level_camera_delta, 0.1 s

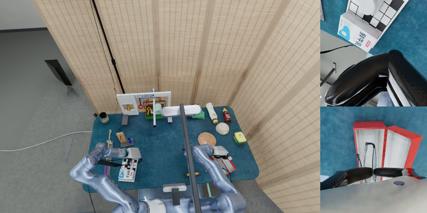R 414 1148 395, 20 97 -16, 92 -13 37, 0, tips -3 101 105, -21 102 137, -25 79 89, -39 79 74, -58 82 68. L -222 1104 346, -8 86 -50, 87 30 38, 56, tips 6 86 131, 23 133 146, 24 77 86, 39 75 74, 56 75 66. Camera 1249, -2 79 62, 100 3 0

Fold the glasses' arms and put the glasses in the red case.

R501499501500500500500t500500500i500500500 L471509494506512512497t500500500i500501500
